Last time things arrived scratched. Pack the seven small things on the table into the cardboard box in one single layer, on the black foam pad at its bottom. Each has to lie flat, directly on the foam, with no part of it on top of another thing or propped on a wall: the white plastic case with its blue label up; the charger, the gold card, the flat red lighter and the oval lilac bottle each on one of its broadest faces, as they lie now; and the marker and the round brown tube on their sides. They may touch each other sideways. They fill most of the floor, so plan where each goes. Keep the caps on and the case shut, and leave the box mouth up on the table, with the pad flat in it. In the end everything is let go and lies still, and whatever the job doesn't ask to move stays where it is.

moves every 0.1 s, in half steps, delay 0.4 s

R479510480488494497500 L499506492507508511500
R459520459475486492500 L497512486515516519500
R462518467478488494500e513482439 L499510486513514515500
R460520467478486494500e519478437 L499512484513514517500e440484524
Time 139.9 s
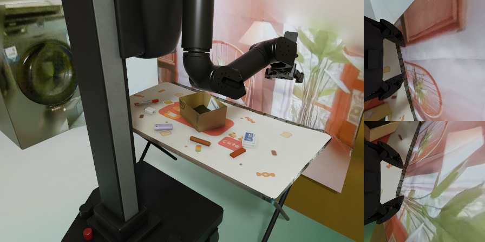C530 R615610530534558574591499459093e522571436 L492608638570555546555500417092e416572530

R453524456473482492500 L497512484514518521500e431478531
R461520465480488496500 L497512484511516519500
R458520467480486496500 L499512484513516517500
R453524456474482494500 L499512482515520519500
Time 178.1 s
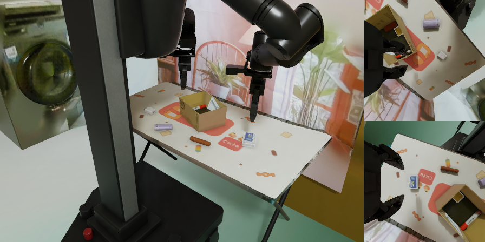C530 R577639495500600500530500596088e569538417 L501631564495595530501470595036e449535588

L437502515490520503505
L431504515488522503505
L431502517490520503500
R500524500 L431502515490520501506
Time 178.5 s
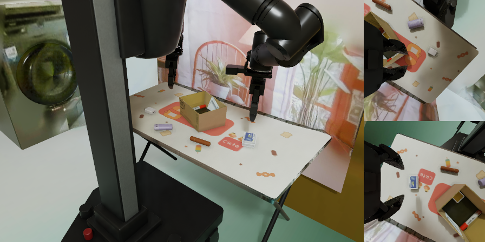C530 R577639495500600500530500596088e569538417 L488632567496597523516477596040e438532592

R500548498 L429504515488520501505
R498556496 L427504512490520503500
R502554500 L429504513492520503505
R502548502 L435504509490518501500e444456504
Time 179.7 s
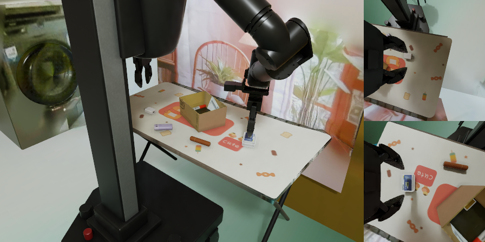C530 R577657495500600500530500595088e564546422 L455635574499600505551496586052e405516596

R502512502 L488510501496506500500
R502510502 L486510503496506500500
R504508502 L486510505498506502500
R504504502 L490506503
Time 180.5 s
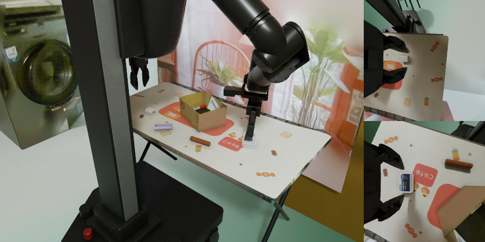C530 R577662495500600500530500595088e563548424 L450639575500600500559500581052e401514595

hold
hold
hold
R500518500
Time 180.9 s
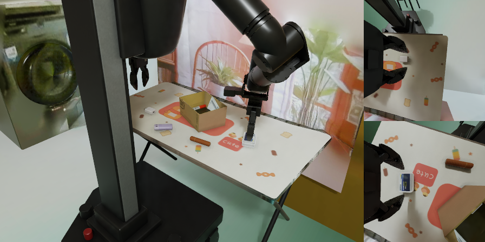C530 R577662495500600500530500595088e563549425 L450639575499600500559500580052e401514595

R500536500
R498530498
R500518498
R502508500500502500481
R500502500500502500481
R500500500500502500484
R500500500500500500491
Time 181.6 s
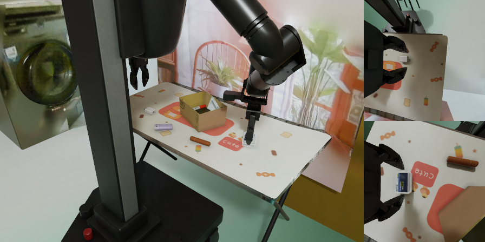C530 R577667495500600500530500596088e562551427 L450639575499600500559500580052e401514595

R500500500500500500491
R500500500500500500491
R500472500
R498446500500496500490
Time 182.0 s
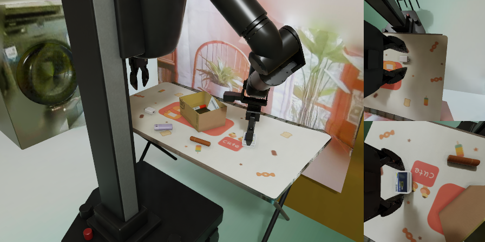C530 R577667495500600500530500595079e562550426 L450639575499600500559500580052e401514595

R478424520502484500490
R457416539502474498490
R442418556504472498490
R435424561504472498490
R431430565504472498490
R427434569506470498490
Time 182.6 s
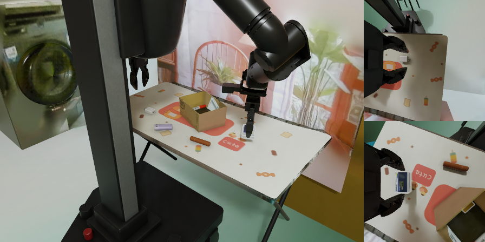C530 R572654499500600500520500598079e564547424 L450639575499600500559500580052e401514595

R435454561504474498490
R444470554502480500490
R446476550502482500490
R465484533502488498490
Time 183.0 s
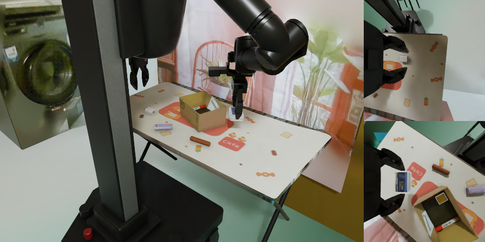C530 R558639511501600503500497600079e565548428 L450639575499600500559500580052e401514595

R463492533502486498490
R455496541502484498490
R444496550502482500490
R464498531500488500490
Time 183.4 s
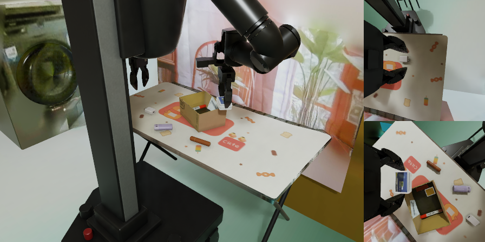C530 R548634521501600504488496599079e564552436 L450639575499600500559500580052e401514595

R465498533502488498490
R457500541502484496490
R442498550502482498490
R464500531500488500490
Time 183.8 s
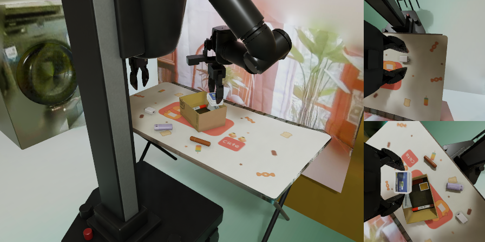C530 R539634528501600506477495597079e561556444 L450639575499600500559500580052e401514595

R466500531500490498490
R463502535500490498490
R457500537502490500490
R472502528500492498490
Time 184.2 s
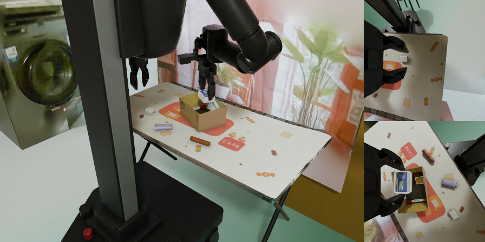C530 R530633537502600507467494594079e558559452 L450639575499600500559500580052e401514595

R476502520500492498490e501496534
R489500511e508492523
R498508506500496498490
R496516506500496500490
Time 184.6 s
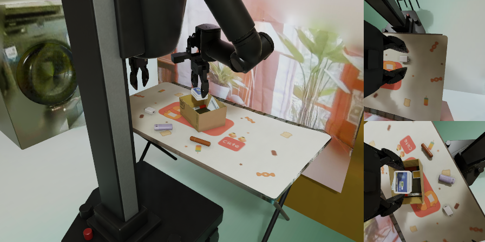C530 R523634543502600508461494592079e555561459 L450639575499600500559500580052e401514595

R494516504
R496514504500496500490
R494514504500494498490
R496512504
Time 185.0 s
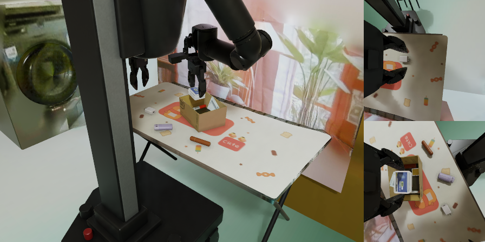C530 R521636545502600508458494591079e555560462 L450639575499600500559500580052e401514595

R496512504500496500490e505494512
R498508504e507494511
hold
hold
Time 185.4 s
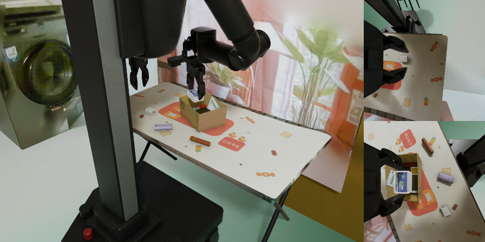C530 R519638546503600508456494590079e554560464 L450639575499600500559500580052e401514595

hold
hold
R500530500
R500560502
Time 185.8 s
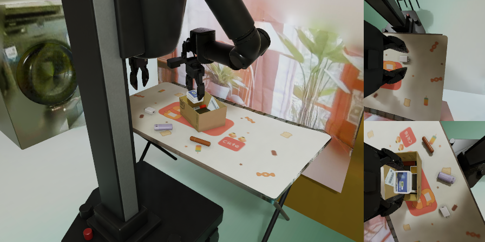C530 R519639546502600508455494589079e555560465 L450639575499600500559500580052e401514595

R500550498
R496550496
R494560502
R494550496
R494542496
R492540499
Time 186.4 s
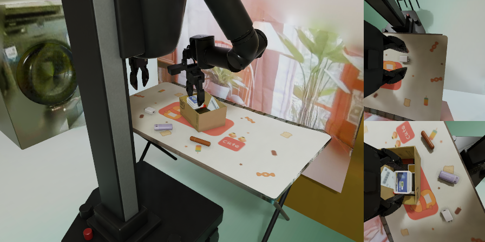C530 R519649548502600509455493589079e552561466 L450639575499600500559500580052e401514595

R492536495
R492526495
R494522496
R494514496500498500514
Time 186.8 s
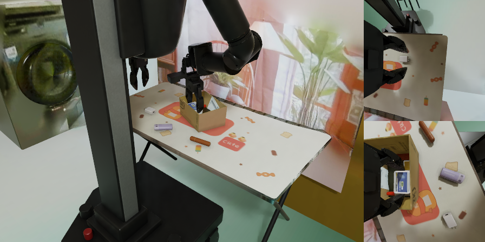C530 R519659548502600509455493589079e549562468 L450639575499600500559500580052e401514595

R496506496498498500506
R496502498
hold
hold
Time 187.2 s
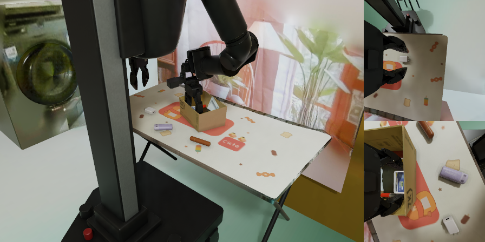C530 R518663547503600509455493589080e547563470 L450639575499600500559500580052e401514595

hold
R500480498
R500462498
R504472502
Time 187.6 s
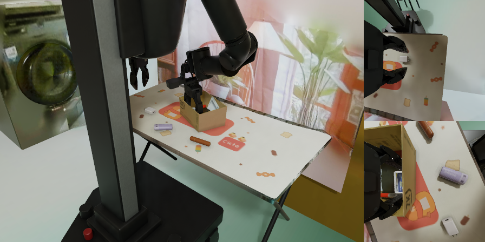C530 R518663547503600508455494589085e547563470 L450639575499600500559500580052e401514595

R506490504
R504498500
R504500500
R504500500
R504500500
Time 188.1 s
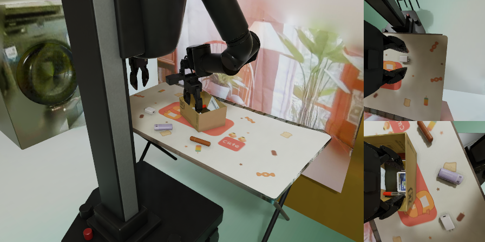C530 R517659547502600508454494589084e549562468 L450639575499600500559500580052e401514595

R504500500
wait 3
R502472496500496500500
R505444492500492500500
R502446494500478498500
R500460494500466498500
R503468486498462498493
R507468481498462496493
R506468474498462496492
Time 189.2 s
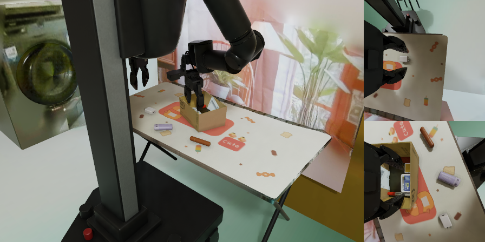C530 R518651546502600507448495585084e553560467 L450639575499600500559500580052e401514595

R504470468498462498495
R506478472498462498494
R506484476498462498500
R504486476498462498494
